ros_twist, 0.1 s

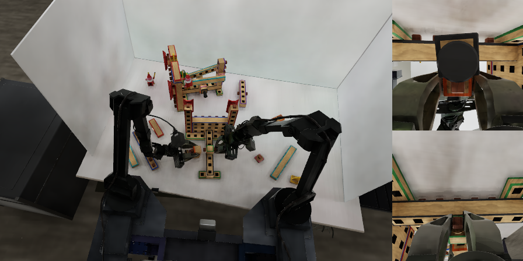R 248 -35 64, -4 49 -87, -100 -4 2, 13. L 235 53 69, 23 -88 -41, 97 25 0, 31. Camera -197 31 996, 50 3 -87, 7 -100 1

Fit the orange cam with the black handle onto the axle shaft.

right_twist: {linear: {x: -0.003, y: 0.003, z: 0.000}, angular: {x: 0.00, y: 0.00, z: 0.00}}
right_gripper: {position: 0.000}
left_twist: {linear: {x: 0.003, y: -0.012, z: -0.001}, angular: {x: 0.00, y: 0.00, z: 0.00}}
left_gripper: {position: 0.000}
